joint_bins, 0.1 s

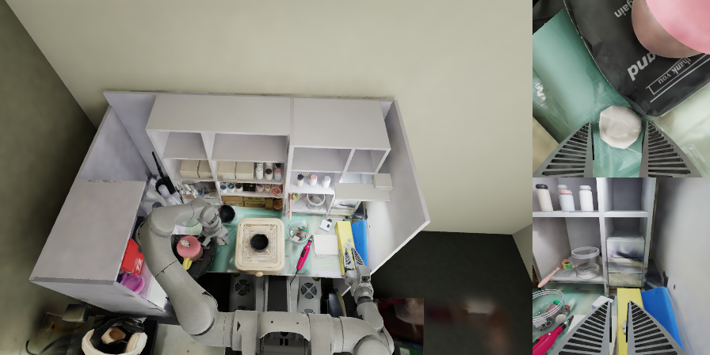R joints -155 -23 20 -144 29 -6 -4, 371 -317 175, 93 4 -36, 5 -100 -1, 21. L joints -25 44 152 -95 73 -36 -1, 470 289 20, 8 -6 -99, 59 81 0, 70. Camera -87 41 1482, 54 2 -84, 3 -100 0

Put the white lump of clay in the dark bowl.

128 128 128 128 128 128 128 46 128 128 128 128 128 128 129 61
